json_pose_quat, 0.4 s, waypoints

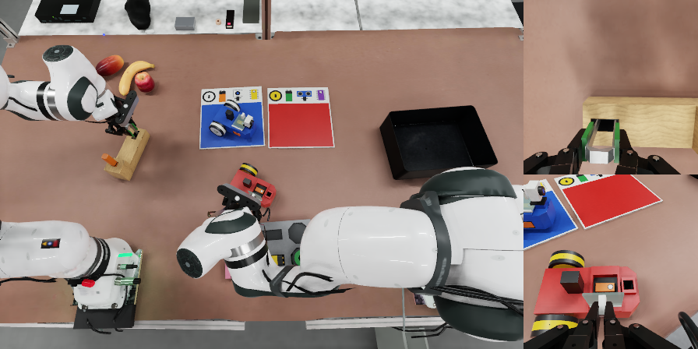R 173 66 109, 58 -32 -75, -46 -89 2, 9. L 452 514 91, 1 -1 -100, -97 25 -1, 37. Camera -56 18 936, 36 1 -93, 0 -100 -2
{"right": {"position": [0.173, 0.066, 0.109], "rotation": [0.093, 0.908, -0.220, 0.343], "gripper": 0.009}, "left": {"position": [0.452, 0.514, 0.091], "rotation": [0.001, -0.611, 0.792, -0.004], "gripper": 0.037}}

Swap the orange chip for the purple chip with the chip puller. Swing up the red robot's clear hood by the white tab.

{"right": {"position": [0.170, 0.076, 0.101], "rotation": [0.111, 0.865, -0.213, 0.441], "gripper": 0.000}, "left": {"rotation": [0.001, -0.610, 0.792, -0.004]}}
